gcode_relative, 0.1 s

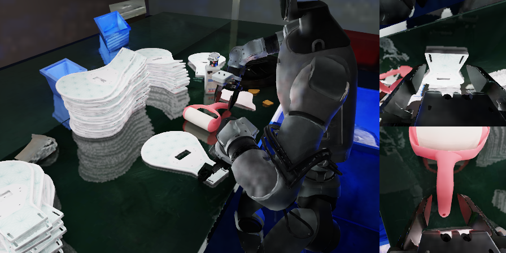R 183 -266 32, 24 40 -89, 84 -54 -1, 49. L 188 54 15, 38 -24 -89, 54 84 0, 80. Camera 146 632 521, 14 -83 -54, -99 -17 0

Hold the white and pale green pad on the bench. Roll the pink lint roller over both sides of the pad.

T1 G91 G1 X-1.5 Y-2.1 Z6.8 A0.0 B0.0 C0.0 S49.6
T2 G91 G1 X-0.4 Y-0.1 Z6.9 A0.0 B0.0 C0.0 S81.8
